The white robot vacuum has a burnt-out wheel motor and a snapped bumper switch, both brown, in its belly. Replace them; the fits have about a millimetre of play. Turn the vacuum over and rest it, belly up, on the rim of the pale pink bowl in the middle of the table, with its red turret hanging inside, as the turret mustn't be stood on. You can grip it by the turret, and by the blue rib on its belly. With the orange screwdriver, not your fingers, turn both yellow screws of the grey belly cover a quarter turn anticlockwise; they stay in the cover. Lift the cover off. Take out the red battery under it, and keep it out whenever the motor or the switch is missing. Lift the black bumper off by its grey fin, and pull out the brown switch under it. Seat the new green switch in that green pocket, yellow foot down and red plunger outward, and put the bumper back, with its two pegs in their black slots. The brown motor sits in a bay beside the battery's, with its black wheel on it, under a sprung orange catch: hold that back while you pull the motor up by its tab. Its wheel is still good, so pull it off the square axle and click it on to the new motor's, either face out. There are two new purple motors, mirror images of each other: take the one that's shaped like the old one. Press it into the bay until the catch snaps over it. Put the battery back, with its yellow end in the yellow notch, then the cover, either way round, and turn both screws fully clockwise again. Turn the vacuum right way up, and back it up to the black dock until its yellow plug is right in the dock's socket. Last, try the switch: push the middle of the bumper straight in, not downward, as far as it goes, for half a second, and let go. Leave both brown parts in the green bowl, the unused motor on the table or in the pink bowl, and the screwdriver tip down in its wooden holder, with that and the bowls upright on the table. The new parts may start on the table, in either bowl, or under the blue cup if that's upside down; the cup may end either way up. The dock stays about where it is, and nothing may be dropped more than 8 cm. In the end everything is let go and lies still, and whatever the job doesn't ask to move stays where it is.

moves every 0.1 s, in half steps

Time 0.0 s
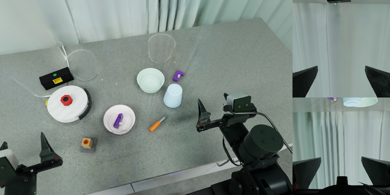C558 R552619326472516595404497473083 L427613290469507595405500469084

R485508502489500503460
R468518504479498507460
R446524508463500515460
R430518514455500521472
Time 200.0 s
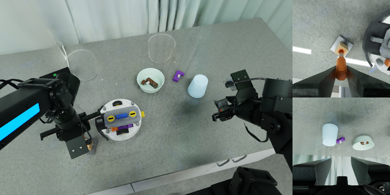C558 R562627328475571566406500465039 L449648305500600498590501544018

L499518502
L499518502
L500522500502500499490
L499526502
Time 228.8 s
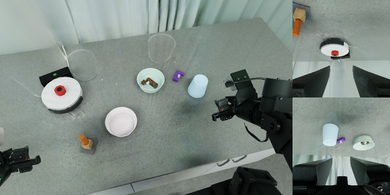C558 R562627328476571566406500465036 L418627287487571569402500481040

L501496502
hold
hold
hold
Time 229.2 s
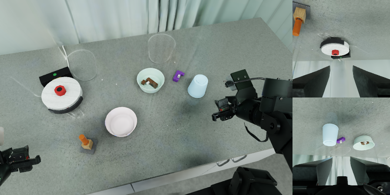C558 R562627328476571566406500465036 L418627288487571570402500481040

hold
hold
hold
hold
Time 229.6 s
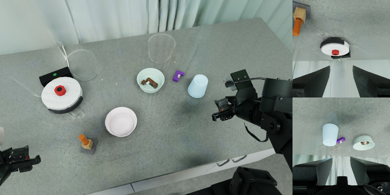C558 R562627328476571566406500465036 L418626288487571570402500481040

hold
hold
hold
hold
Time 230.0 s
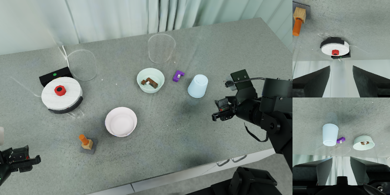C558 R562627328476571566406500465036 L418626288487571570402500481040

done
